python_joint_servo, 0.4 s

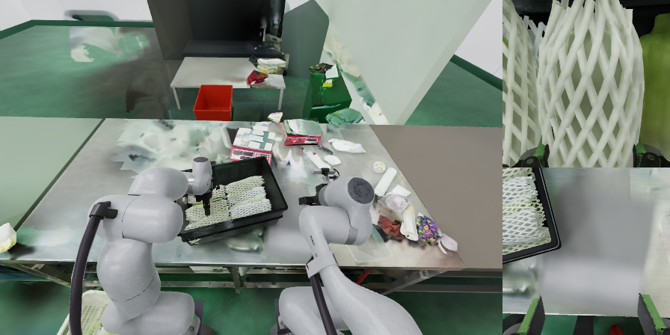R joints -2 -62 -8 -161 -3 126 -6, 352 -310 389, 46 2 -89, 1 -100 -1, 88. L joints -2 16 -6 -126 1 128 -113, 482 182 99, -23 3 -97, 95 24 -22, 68. Camera -89 -26 1099, 67 -3 -74, -3 -100 2
right.servo_j([-0.035, -1.078, -0.133, -2.802, -0.054, 2.196, -0.108])
right.gripper.move(0.088)
left.servo_j([-0.039, 0.272, -0.113, -2.207, 0.019, 2.242, -1.968])
left.gripper.move(0.068)

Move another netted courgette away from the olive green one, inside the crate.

left.servo_j([-0.047, 0.243, -0.113, -2.253, 0.019, 2.259, -1.999])
left.gripper.move(0.083)
